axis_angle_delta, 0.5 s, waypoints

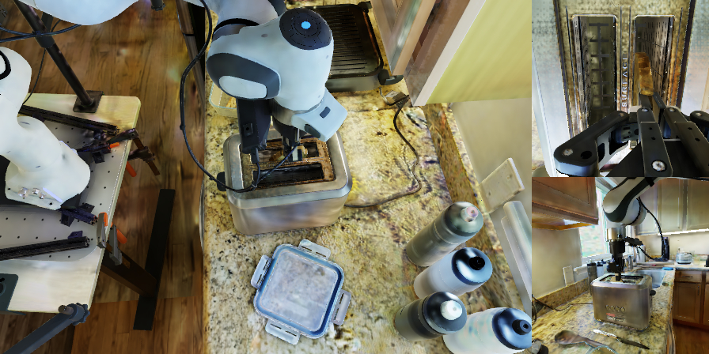R 607 -41 203, -2 8 -100, -15 99 8, 8. Camera 578 -461 883, -2 46 -89, 100 3 -1

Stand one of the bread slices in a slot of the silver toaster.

position: -0.3 0.2 0.0; rotation: -0.71 -0.63 -0.31 0.3; gripper: 1.6
